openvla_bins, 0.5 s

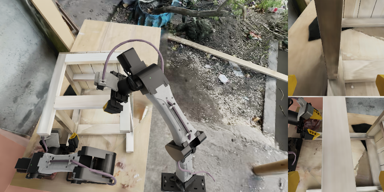R -139 -2 671, -75 30 58, 0 -89 46, 94. L -377 183 831, 3 -58 81, 100 2 -2, 93. Camera 944, 1 -50 -86

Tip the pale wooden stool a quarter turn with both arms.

done
